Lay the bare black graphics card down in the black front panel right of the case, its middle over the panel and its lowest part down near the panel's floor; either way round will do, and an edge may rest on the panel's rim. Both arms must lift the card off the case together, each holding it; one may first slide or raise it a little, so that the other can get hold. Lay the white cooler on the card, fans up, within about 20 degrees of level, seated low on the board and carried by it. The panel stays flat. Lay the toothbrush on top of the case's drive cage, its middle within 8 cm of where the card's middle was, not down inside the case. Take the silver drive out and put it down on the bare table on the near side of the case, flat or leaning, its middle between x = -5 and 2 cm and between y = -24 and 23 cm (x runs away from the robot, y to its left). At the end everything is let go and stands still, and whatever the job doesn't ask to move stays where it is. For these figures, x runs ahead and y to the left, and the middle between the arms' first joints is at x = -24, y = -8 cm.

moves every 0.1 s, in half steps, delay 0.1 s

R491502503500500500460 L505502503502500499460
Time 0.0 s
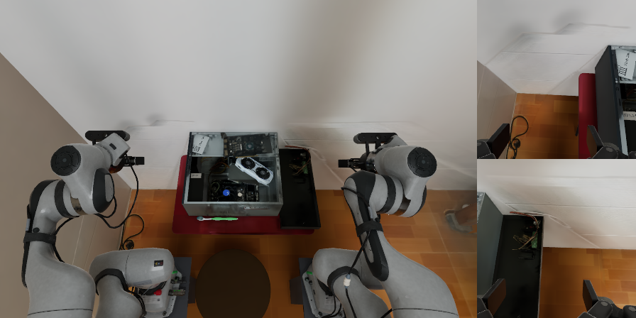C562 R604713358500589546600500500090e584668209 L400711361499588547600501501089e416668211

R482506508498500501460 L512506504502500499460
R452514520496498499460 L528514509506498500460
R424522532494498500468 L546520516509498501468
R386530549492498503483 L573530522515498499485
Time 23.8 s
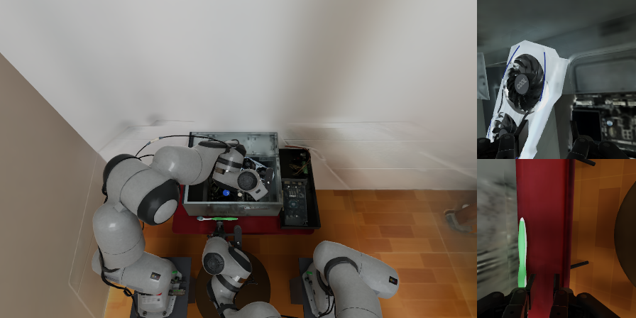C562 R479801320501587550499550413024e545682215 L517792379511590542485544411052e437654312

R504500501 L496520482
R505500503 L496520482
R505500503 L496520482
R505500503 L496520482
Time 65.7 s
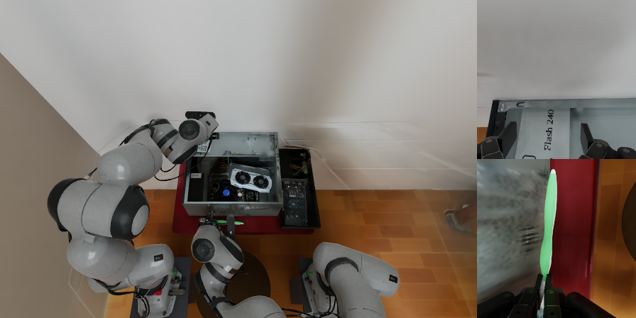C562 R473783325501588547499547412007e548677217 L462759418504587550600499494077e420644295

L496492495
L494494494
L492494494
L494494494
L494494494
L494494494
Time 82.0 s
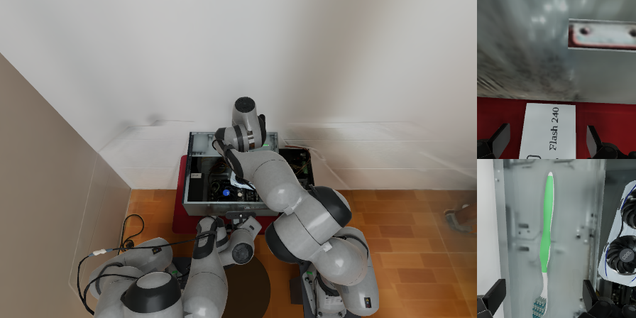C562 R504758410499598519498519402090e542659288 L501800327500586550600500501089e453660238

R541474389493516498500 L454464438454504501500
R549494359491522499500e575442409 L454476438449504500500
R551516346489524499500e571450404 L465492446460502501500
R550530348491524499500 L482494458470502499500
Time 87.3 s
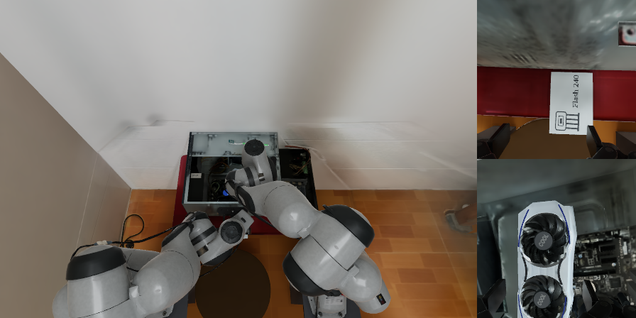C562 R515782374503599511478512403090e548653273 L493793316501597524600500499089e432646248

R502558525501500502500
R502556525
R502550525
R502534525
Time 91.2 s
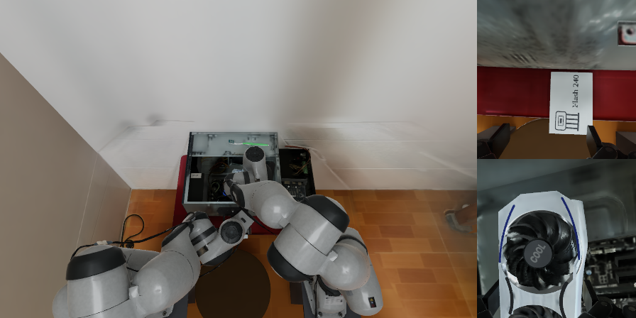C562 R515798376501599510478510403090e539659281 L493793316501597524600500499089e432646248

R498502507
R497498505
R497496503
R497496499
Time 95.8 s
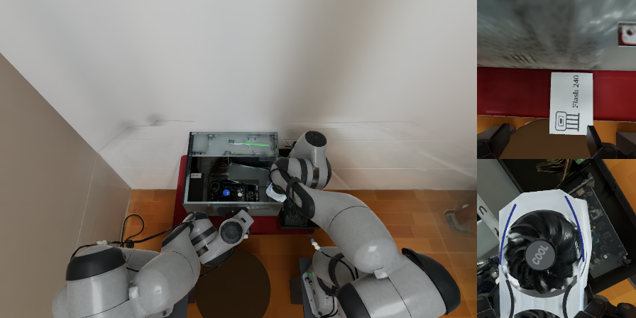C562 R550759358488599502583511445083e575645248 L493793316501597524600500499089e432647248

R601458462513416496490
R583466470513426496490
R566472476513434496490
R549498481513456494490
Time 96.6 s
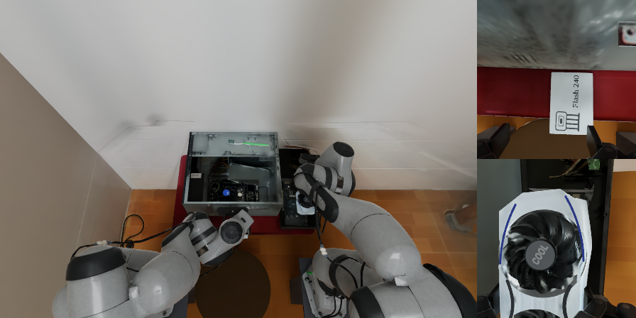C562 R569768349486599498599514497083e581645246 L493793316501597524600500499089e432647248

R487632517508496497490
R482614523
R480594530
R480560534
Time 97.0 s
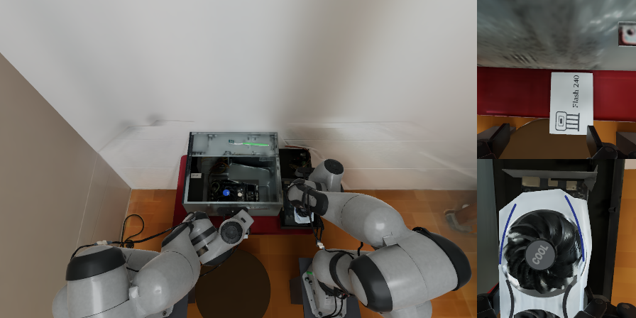C562 R570789346489599499599511499083e582642262 L493793316501597524600500499089e432647248

R481532536505498503490
R480502541507498502490
R481482544509498503490
R484472546511498502490
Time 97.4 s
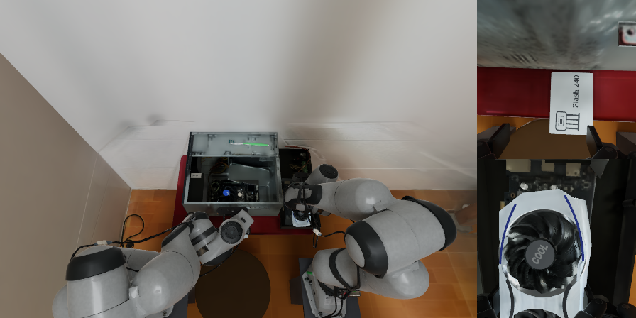C562 R569800345489599496599511499083e583642278 L493793316501597524600500499089e432647248

R487468542513498502490
R488470540513500500490
R487470538511500501490
R487472532509500501490
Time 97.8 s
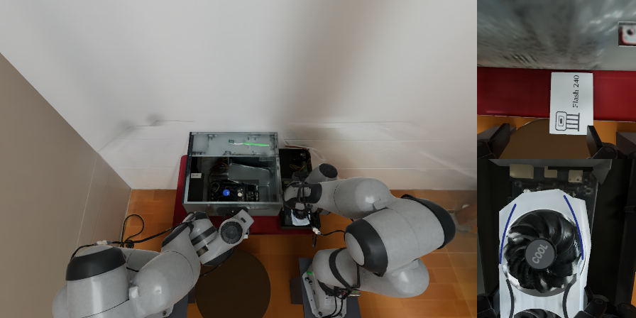C562 R568799347488599497599512499083e583642279 L493793316501597524600500499089e432647248

R494476521506500500490
R501482510
R506488500
R507492496
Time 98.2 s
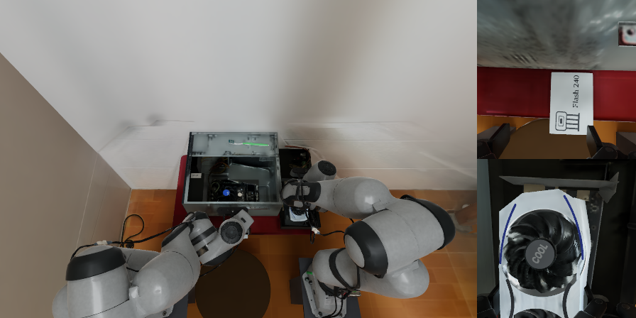C562 R566796351487599501599513500083e583642278 L493793316501597524600500499089e432647248

R508496491
R507500489
R505502490
R502502493
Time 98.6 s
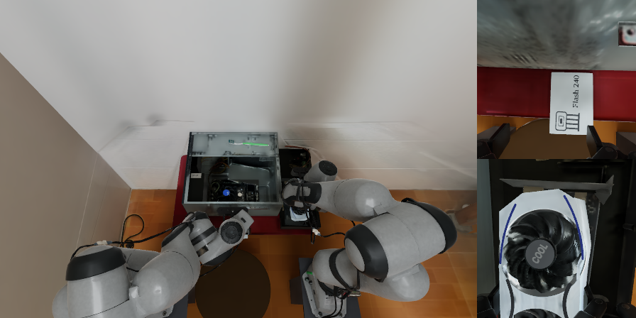C562 R567796351488599501599512500083e582642276 L493793316501597524600500499089e432647248

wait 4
R499508503
R497518503502502499490
R497530503
R495544504506504498490
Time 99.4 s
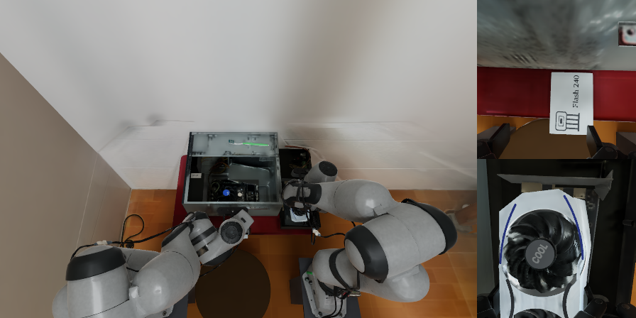C562 R567796350488599501599512499083e582642276 L493793316501597524600500499089e432647248

R493550504
R492556503
R491552503
R491548505
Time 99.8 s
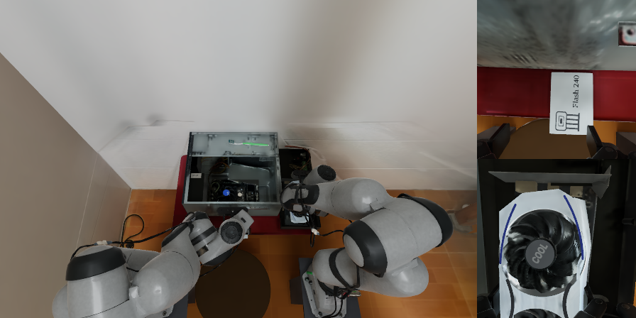C562 R568799350490599503599510498083e582642280 L493793316501597524600500499089e432647248

R490538508
R488530508
R487524511
R487520513
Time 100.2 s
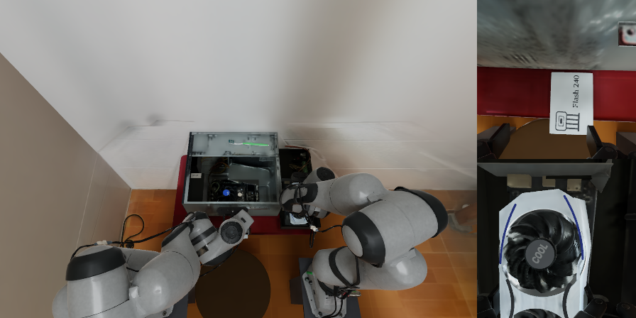C562 R568802349490599503599510497083e583643284 L493793316501597524600500499089e432647248

R487520513
R489520512
R490520508
R492520501
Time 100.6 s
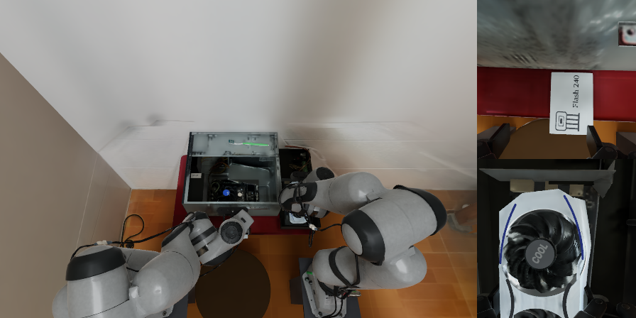C562 R567803351489599504599511498083e583643286 L493793316501597524600500499089e432647248

R495516497
R499508496
hold
R503498497
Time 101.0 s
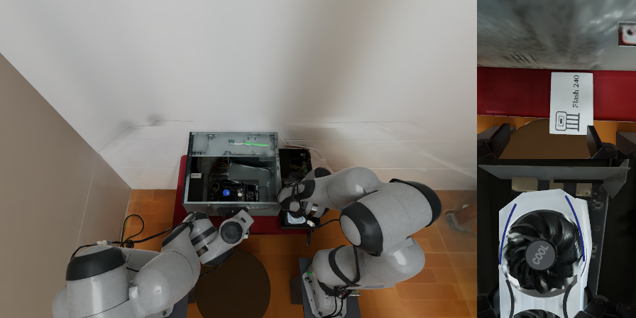C562 R566805351489599503599511498083e583644290 L493793316501597524600500499089e432647248

R503498497
R503498497
R503498497
R503498497
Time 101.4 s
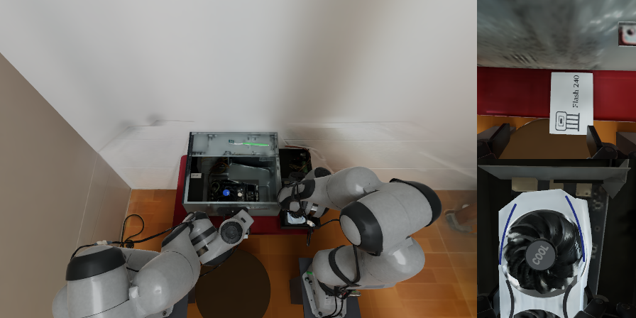C562 R566805351489599503599511498083e583644290 L493793316501597524600500499089e432647248

R503498497
R501498496
R501498496
R501498496
R501498496500498500514
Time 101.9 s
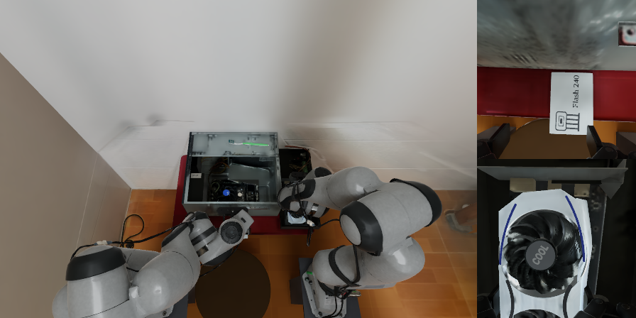C562 R566805351489599504599511498083e583644290 L493793316501597524600500499089e432647248

R501498496500498500507
R501498496500500500507
R501498496
R501498496
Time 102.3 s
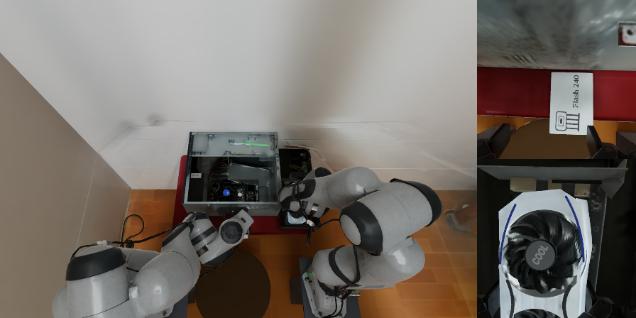C562 R567805351489599503599511498090e583644290 L493793316501597524600500499089e432647248

R499496498
R499496498
R500496500
R500496500
R500496500
R500496500
R502488499
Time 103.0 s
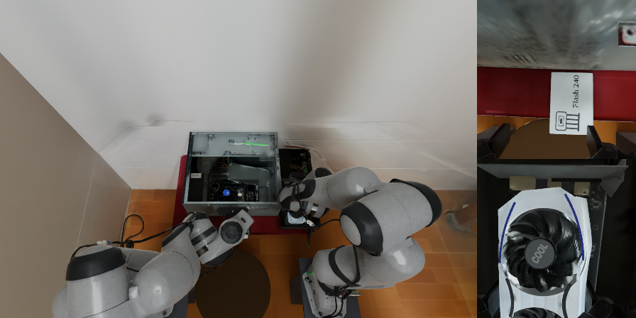C562 R567805351489599503599511498089e583644290 L493793316501597524600500499089e432647248

R502480499
R504470499
R506462500
R513452500
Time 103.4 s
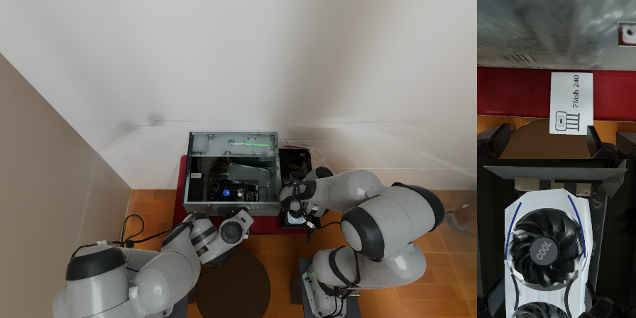C562 R566803351488599503599512499089e583643286 L493793316501597524600500499089e432647248

R518444498
R531426498
R542410499
R546406499
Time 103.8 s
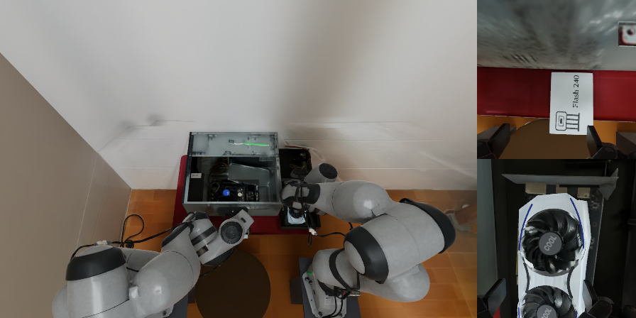C562 R566795350486599502599514499089e582642273 L493793316501597524600500499089e432647248

R549408500502502493500
R544430500502502493500
R538452500502502493500
R532476502500502494500
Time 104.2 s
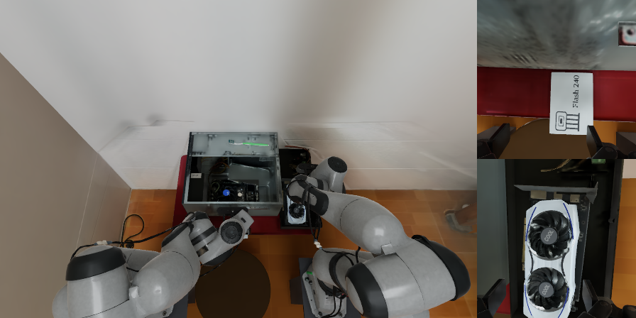C562 R569782350486599503599514500089e580643256 L493793316501597524600500499089e432647248

R528492503498504494500
R525500506498504494500
R524502509498504494500
R522500509498502494500
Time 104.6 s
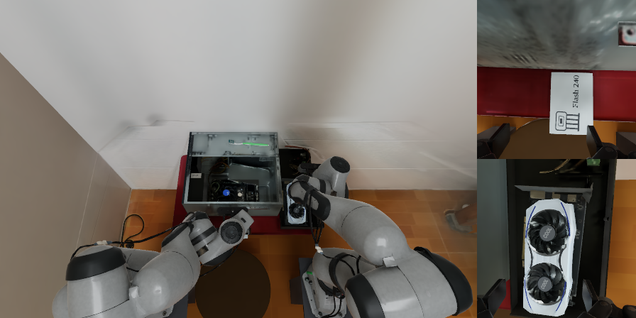C562 R570780349486599504599514500089e579644251 L493793316501597524600500499089e432647248

R522500509498502494500
R518500509
R510500509
R503500508
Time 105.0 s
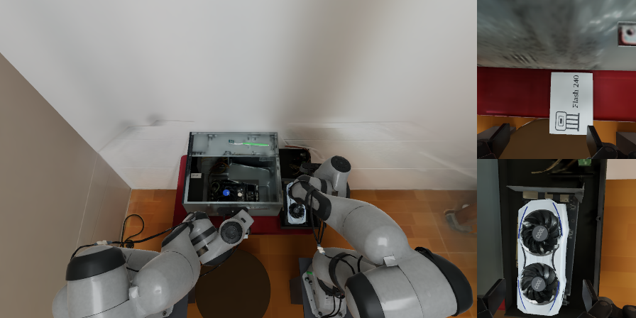C562 R573780349489599503599511499089e579644251 L493793316501597524600500499089e432647248

R498502507
R495502504
R495504504
R496504501
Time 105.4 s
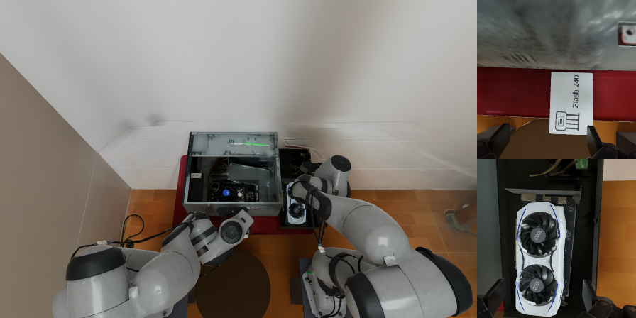C562 R574779350489599504599511499089e579644251 L493793316501597524600500499089e432647248

R496506501
R496504499
R498504501
hold
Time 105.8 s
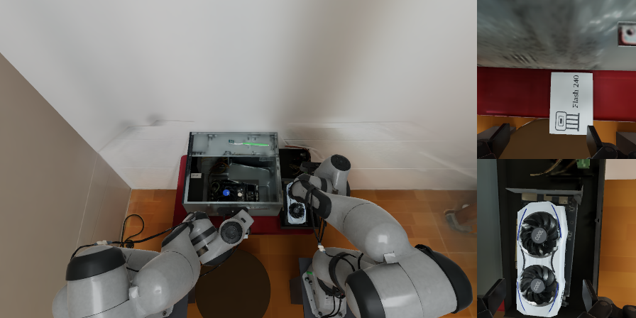C562 R573780350489599503599511499089e579644252 L493793316501597524600500499089e432647248

hold
hold
hold
hold
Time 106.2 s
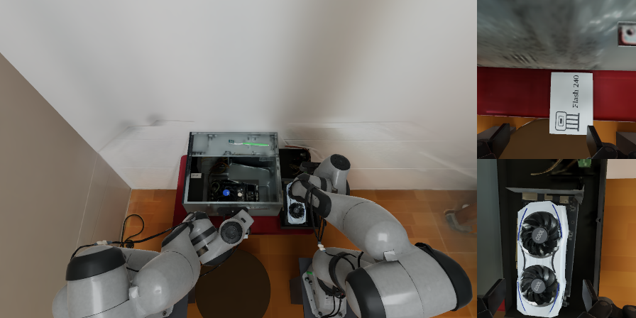C562 R573780350489599502599511499089e579643253 L493793316501597524600500499089e432647248

hold
hold
hold
hold
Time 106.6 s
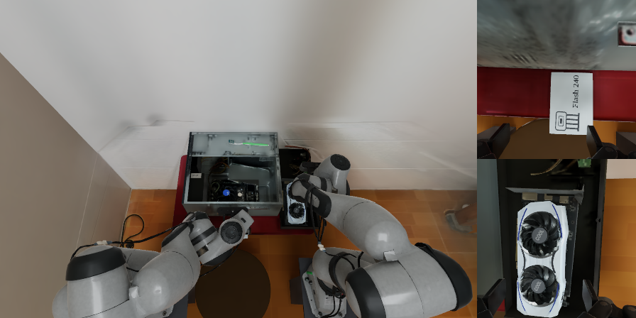C562 R573780350489599502599511499089e579643253 L493793316501597524600500499089e432647248

hold
hold
hold
hold
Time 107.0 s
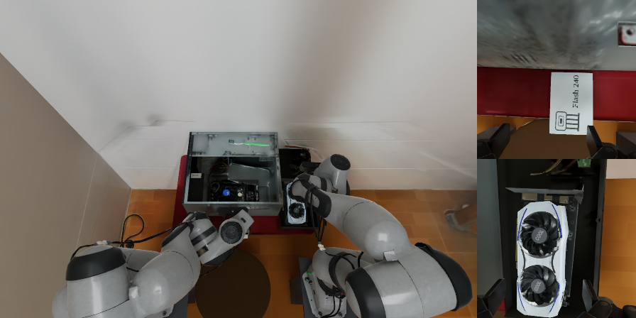C562 R573780350489599503599511498089e579643253 L493793316501597524600500499089e432647248

hold
hold
hold
hold
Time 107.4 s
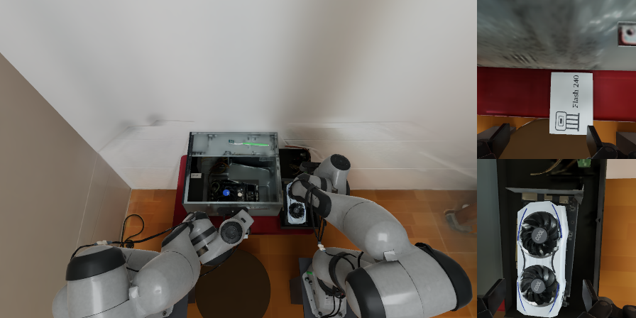C562 R573780350489599503599511498089e579643253 L493793316501597524600500499089e432647248

done
